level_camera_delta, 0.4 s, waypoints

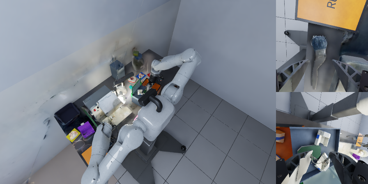R 112 1071 752, -28 86 -44, -46 -52 -72, 45. L -218 1208 322, 3 100 5, -81 0 58, 57. Camera 1260, 1 83 56, 100 -1 0

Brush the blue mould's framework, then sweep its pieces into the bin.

R500500500500500500489 L503537500500503500501
